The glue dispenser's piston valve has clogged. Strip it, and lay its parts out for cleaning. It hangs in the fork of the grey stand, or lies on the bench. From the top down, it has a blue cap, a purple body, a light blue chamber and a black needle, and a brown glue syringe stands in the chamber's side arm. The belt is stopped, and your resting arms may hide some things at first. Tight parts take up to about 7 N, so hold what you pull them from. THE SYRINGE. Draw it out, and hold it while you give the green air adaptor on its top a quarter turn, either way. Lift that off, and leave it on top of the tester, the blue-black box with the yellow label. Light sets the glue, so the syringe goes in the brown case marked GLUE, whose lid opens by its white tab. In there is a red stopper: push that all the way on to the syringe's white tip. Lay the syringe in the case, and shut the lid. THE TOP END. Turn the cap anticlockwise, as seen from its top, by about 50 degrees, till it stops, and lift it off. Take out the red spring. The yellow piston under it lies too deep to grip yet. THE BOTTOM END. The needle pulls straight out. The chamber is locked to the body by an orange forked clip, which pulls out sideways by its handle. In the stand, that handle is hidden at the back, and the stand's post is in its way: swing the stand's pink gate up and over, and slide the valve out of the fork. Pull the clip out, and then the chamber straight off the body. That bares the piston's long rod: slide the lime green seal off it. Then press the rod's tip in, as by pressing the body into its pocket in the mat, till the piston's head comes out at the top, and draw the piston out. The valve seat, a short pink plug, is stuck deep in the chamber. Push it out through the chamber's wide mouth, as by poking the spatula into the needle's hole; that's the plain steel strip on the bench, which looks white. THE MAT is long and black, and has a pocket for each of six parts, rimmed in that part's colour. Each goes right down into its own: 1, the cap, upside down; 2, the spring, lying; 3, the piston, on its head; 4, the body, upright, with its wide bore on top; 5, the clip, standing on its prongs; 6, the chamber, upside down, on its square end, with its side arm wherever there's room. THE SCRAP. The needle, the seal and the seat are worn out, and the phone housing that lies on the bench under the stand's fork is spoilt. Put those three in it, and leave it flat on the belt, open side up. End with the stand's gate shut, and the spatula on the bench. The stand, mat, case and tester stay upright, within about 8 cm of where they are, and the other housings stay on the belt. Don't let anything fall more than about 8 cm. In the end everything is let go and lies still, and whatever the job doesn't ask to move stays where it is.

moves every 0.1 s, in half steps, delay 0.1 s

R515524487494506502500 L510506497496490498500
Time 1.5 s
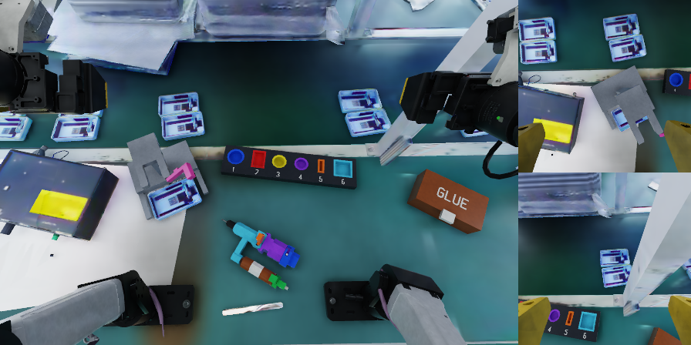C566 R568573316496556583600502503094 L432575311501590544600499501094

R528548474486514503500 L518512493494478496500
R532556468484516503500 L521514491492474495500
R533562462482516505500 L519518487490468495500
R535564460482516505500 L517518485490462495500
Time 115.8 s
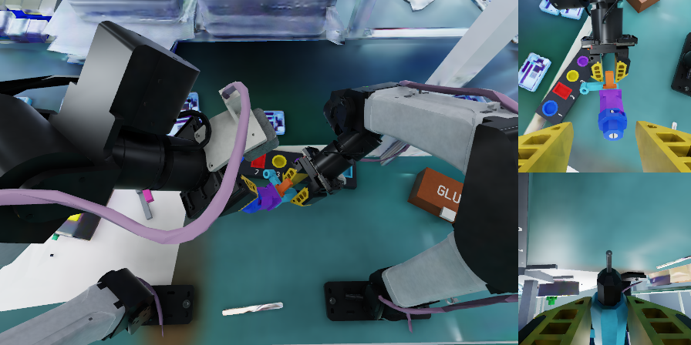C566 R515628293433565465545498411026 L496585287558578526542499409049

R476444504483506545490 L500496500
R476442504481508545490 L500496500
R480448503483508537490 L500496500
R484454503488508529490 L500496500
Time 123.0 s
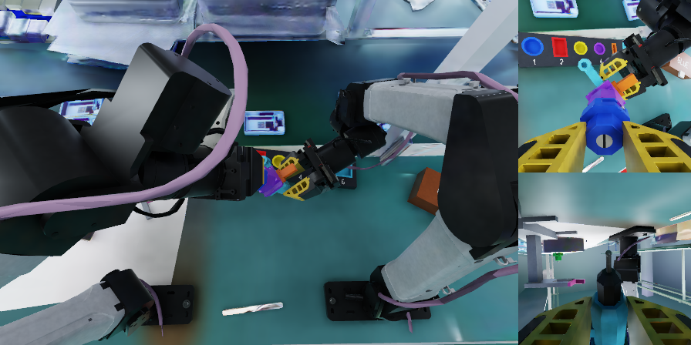C566 R511618293417541462541498409026 L497588289548580536588456480027

R506512502504498494490 L490490493
R506512502504498494490 L490490493
R506512502504498494490 L490490493
R506512502504498496490 L490490493
R504510502 L494492496
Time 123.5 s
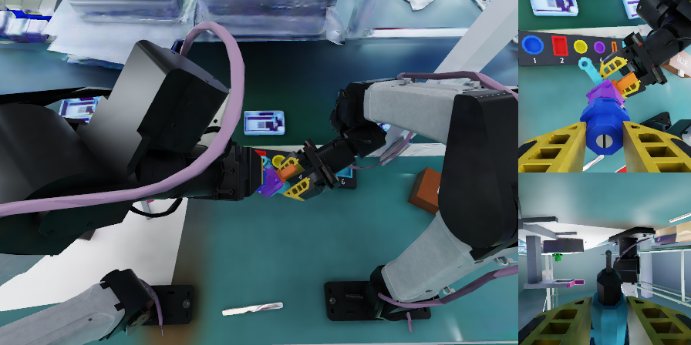C566 R511619293418542462542499409026 L496588288548581535588456480027

R502506500 L496494498
R500502496 L502496502
R500500494 L508494507
R500498494 L508494507
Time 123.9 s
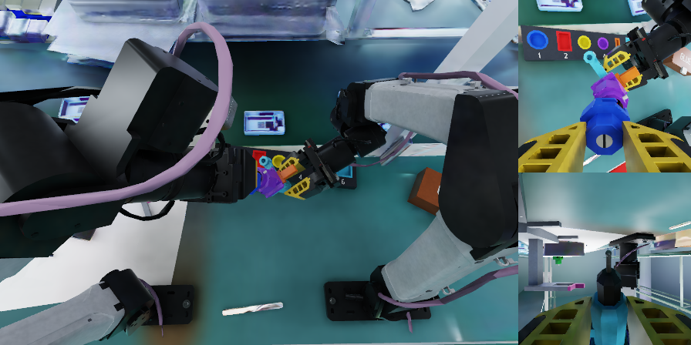C566 R512620294418544463542501409026 L494588287547582534588457481027

R500498494 L508494507
R500498494 L508494507
R500498494 L508496507
R500498494 L506496504
R498500496 L504498502
hold
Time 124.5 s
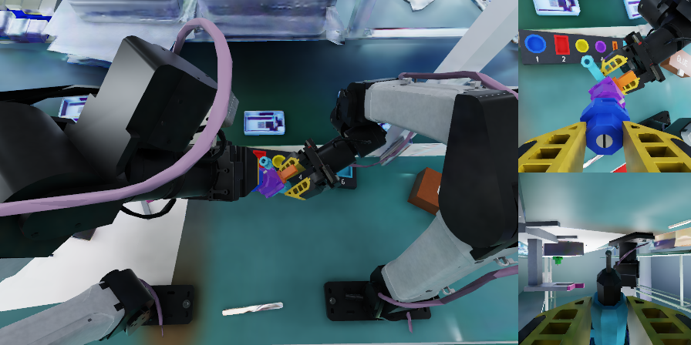C566 R512620294418544462542500409026 L495587288548580535588456481027

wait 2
L487484491500498502490
L473468484
L456476467498494506490
L441496452493492510490
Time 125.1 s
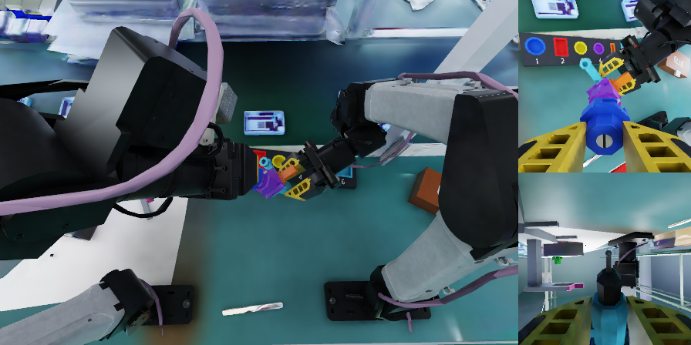C566 R512620294419544462542500409026 L495584287549579536587455480027

L438538442489490517490
L442568442486486523490
L449590446484486527490
L463604461480484529490
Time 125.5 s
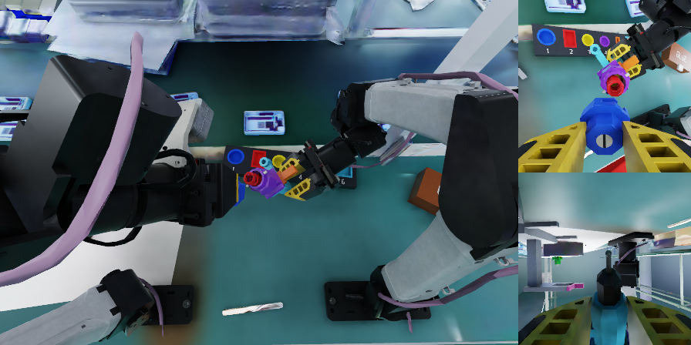C566 R512620293419544462542500409026 L488587278545582536589459481027

L475604478480482529490
L487608485480480529490
L491584491486484523490
L494582494488484523490
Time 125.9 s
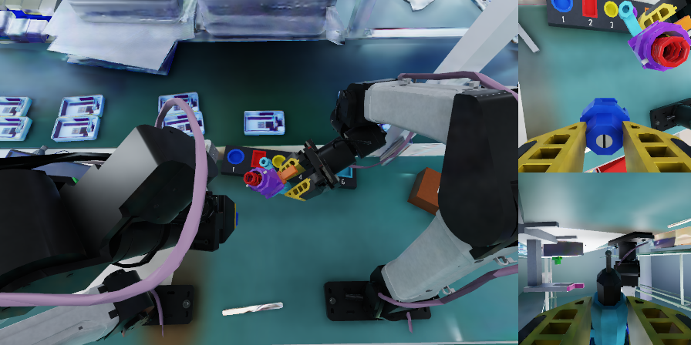C566 R512620294418543462542499409026 L486599274534589530594468488027

L494582496488482523490
L493596491486482525490
L488580493489484521490
L487580491490484523490
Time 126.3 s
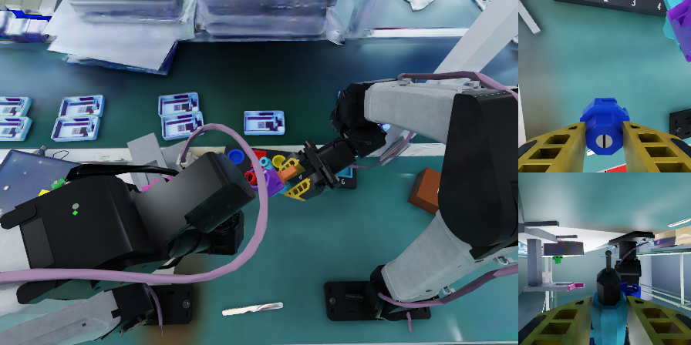C566 R512620294418543462542499409026 L487613273521595523598480494027

L487580489490486523490
L487596483488486529490
L481578487490488525490
L483568487495490522490
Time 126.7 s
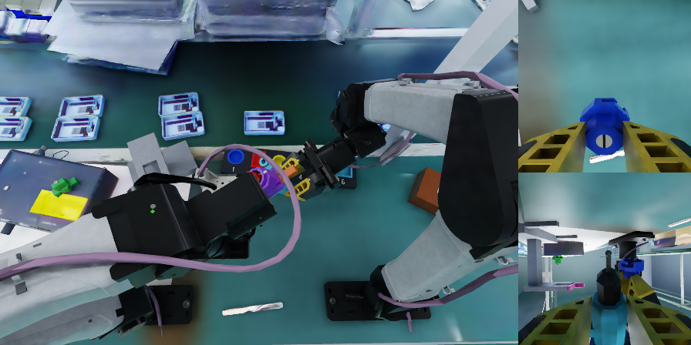C566 R512620294418543462542499409026 L488625271510598518599490498027

L485560489497492518490
L483560489497492518490
L479560491497492518490
L476550492499494514490
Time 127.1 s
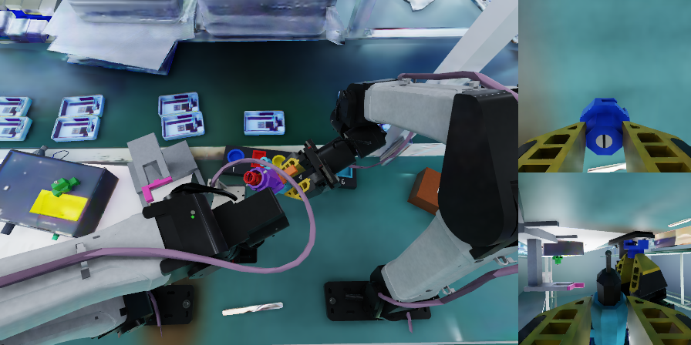C566 R512620294418543462542499409026 L489632270507598516600493499027

L478544495501494514490
L476532494501494512490
L474530494499494512490
L472528494499494512490
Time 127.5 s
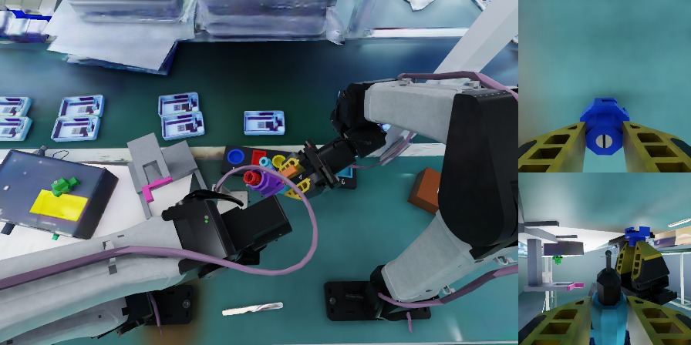C566 R512620294418543462542499409026 L490636270507598517600493500027

L470532494499496514490
L468534494499496514490
L468536494499496514490
L468532494499496514490
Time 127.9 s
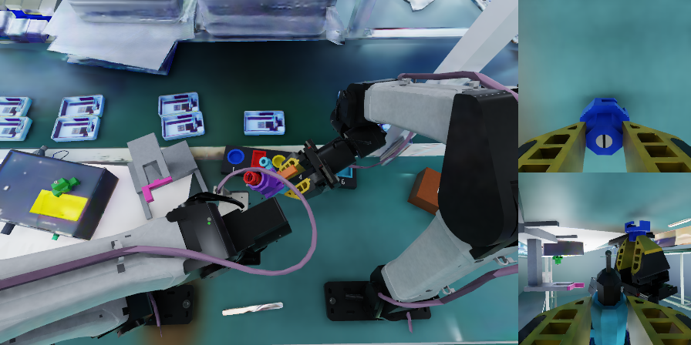C566 R512620294418543462542499409026 L490639270507598517600493500027

L470524494499496514490
L468518494499496514490
L468516494499496514490
L466516492499496514490
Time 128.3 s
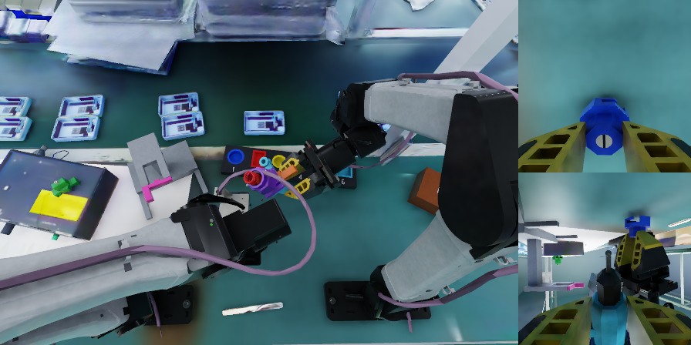C566 R512620294418543462542499409026 L491640270508598517600492500027

L464516492499496514490
L468514492499496514490
L476508494497496510490
L486504495497498508490
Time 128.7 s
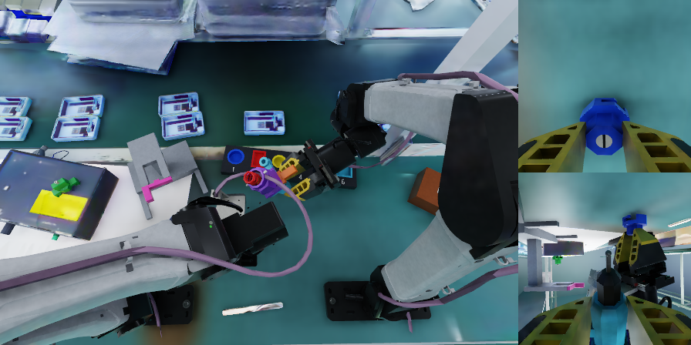C566 R512620294418543462542499409026 L488641270504598517600496501027

L488504497498498506490
L488502495
L488502495498500506514
L490502495498500506513
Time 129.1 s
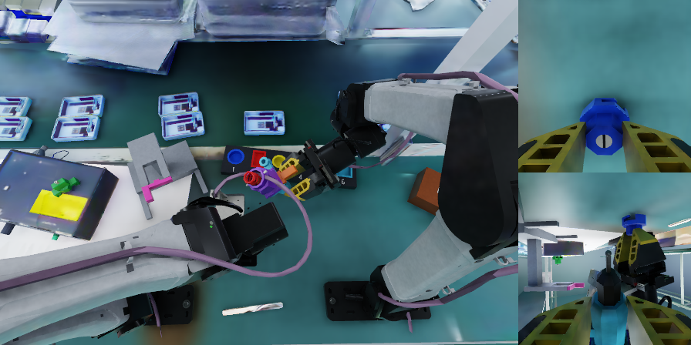C566 R512620294418543462542499409026 L488641270503598518600496502027

L492502497498500504512
L504500500
L510496505502500494500
L512496505502500494500
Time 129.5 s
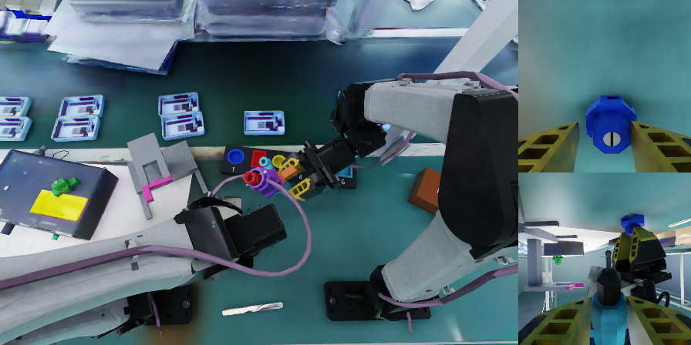C566 R512620294418543462542499409026 L485642268498599516600501502039

R518498495494512500490 L512466505504500494500
R537496488488524501490 L512436505504500494500
R539494489488526501490 L512428507504500494500
R543484489488530503490 L521430511509500493500
R545478491488534505490 L519446511510498495500
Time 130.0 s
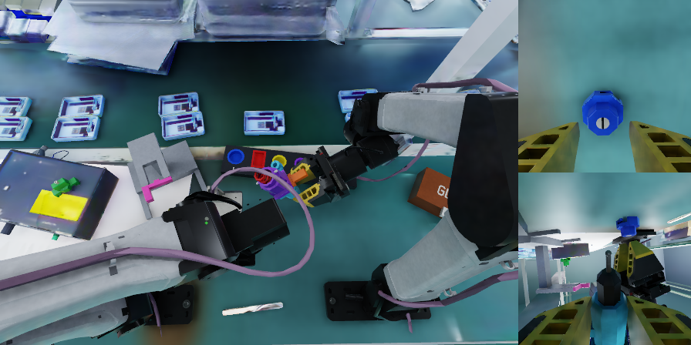C566 R517621292414541468532492405026 L487635269502598518600498502039

R549478485484536505490 L529442520517498493500
R551478483482536505490 L544428529523496488500
R539478483486528505490 L548428533525494486500
R533478480486526505490 L550424535527494484500
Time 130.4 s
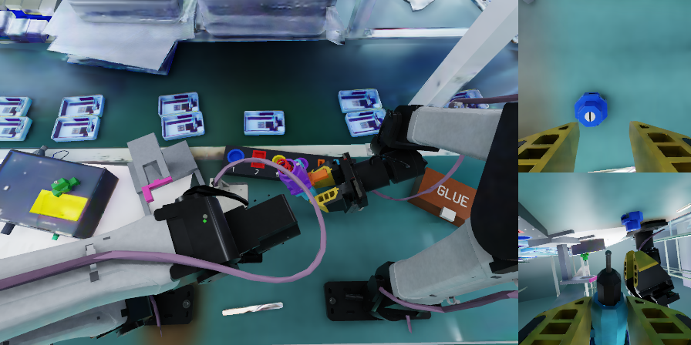C566 R525620291409537483513485402026 L491627272505597525600495502039

R533480480486524505490 L548424535529494486500
R535480480486526505490 L552420538529494484500
R540480479484528505490 L557420542533492482500
R542480475484528503490 L559424546535492482500
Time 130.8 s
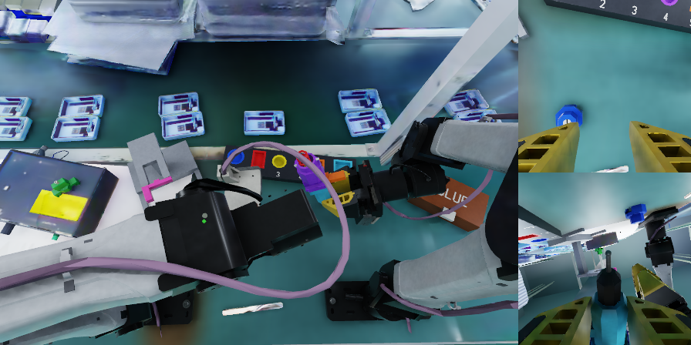C566 R531619289406534495497478403026 L499616276512592537599486502039

R536480474484524503490 L553436542531492484500
R522484477488510501490 L557430544531492482500
R505488478492498499490 L561422544533492480500
R497492480494492498490 L567416545534494476500
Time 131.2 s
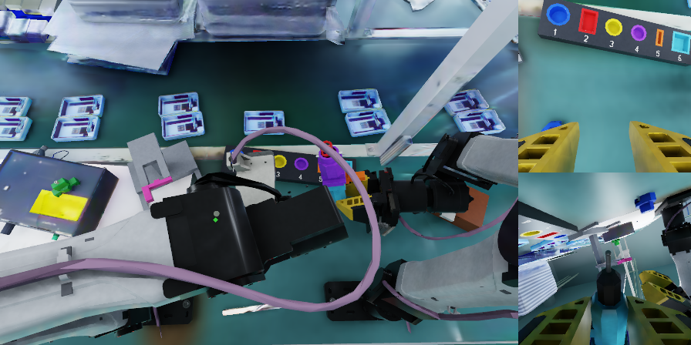C566 R537618289405531509482472406026 L505608281514586550598482503039

R497492480494492498490 L569414545536494476500
R497494480494492498490 L565414544536494476500
R497494480494492498490 L563416542534494476500
R497494484496494498490 L550434533525494480500
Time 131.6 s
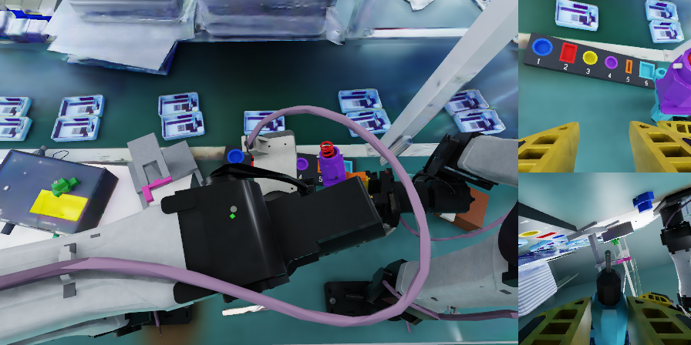C566 R537617288405531508483471406026 L513598286519576562597474502039

R499494488 L544438531523496482500
R498496494 L542444527521498485500
R500500496 L542444525521498485500
L541448521519500485500
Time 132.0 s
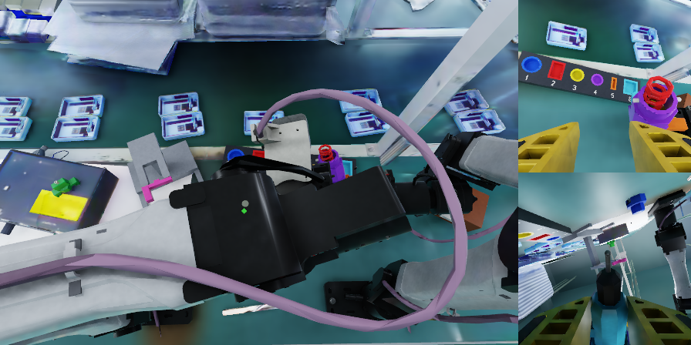C566 R537617286405532505485470406026 L517592290522569569595469502039

L535452518517500487500
L533456516515500489500
L533458516515500489500
L531460514515500489500
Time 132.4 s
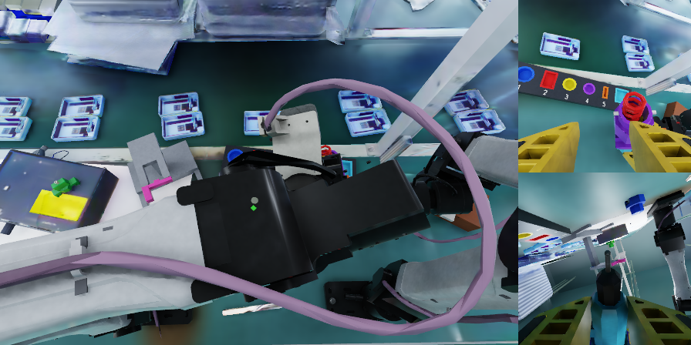C566 R537617286405532505485470406026 L520589292523565573594466501039

L529460514513500489500
L529460512513500489500
L527464510511502489500
L524470508509502491500
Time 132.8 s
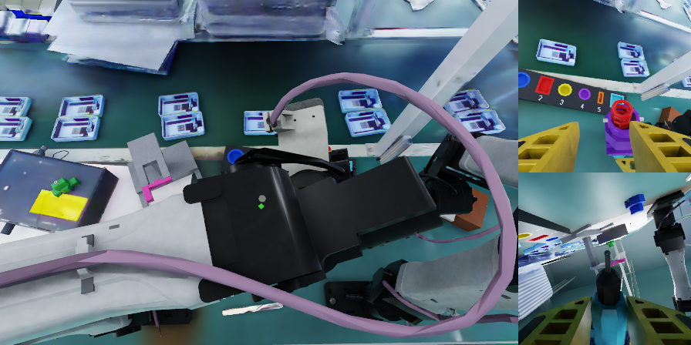C566 R537617286405532505485470406026 L522586293523562575594465500039

L520474507507502492500
L520476507507502492500
L520476507507502492500
L520476507507502492500
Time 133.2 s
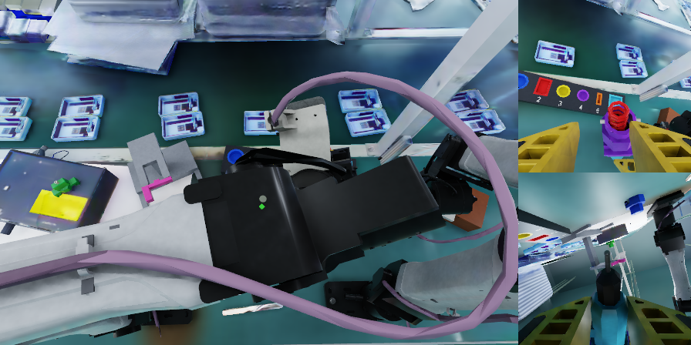C566 R537617286405532505485470406026 L522586293524561575593464500039

L518478505507502492500
L512486503504500494500
L506494500
hold
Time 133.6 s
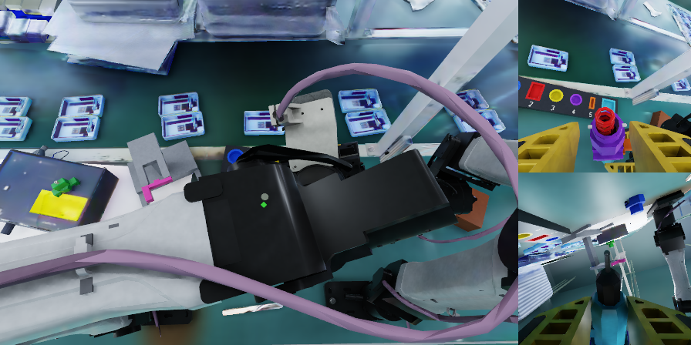C566 R537617286405532505485470406026 L524583294526558577592461498039

hold
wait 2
L502512506
L503524512500496498500
L503530514
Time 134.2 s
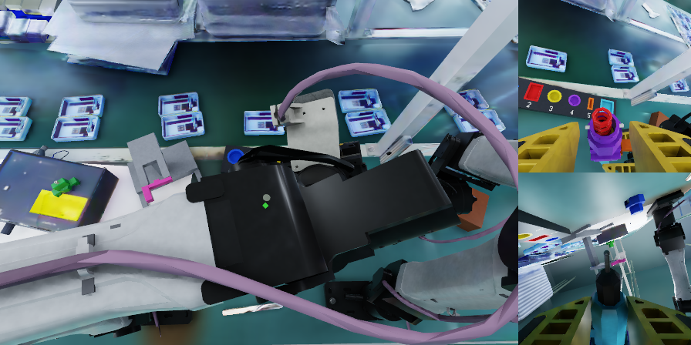C566 R537617286405532505485470406026 L525583294527558577592460498039

L503538514
L501538516
L499534518
L499532518
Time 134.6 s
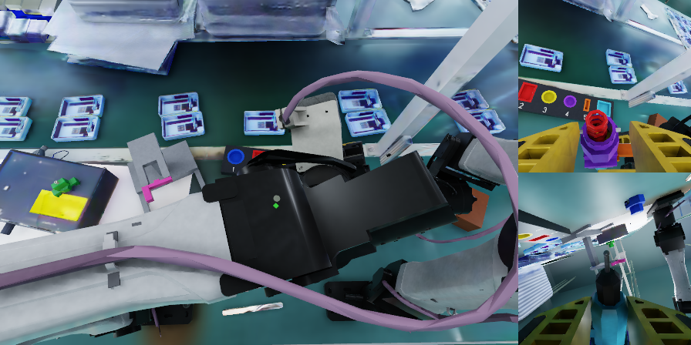C566 R537617286405532505485470406026 L527585296527557578591459498039

L499534516
L499534514
L497534510
L496530506496500504500
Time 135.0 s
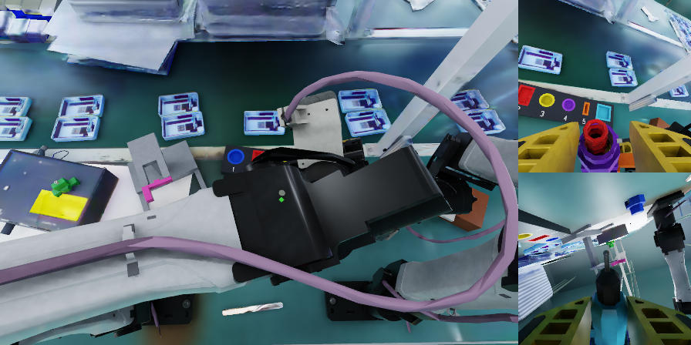C566 R537617286405532505485470406026 L528587298527556579591458499039

L496526504494502504500
L494524502494502504500
L494526502494502504500
L494526500494502504500
